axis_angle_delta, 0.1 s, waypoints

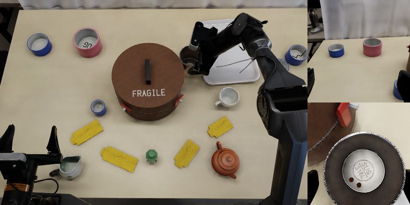R 482 -125 73, 10 48 -87, 97 -23 -2, 99. L 185 304 195, 98 6 -17, 4 -99 -10, 100. Camera 8 -16 849, 37 3 -93, 3 -100 -1

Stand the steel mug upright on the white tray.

right position: 0.4 0.8 -0.6; rotation: 0.01 -0.94 -0.34 1.3; gripper: 10.0
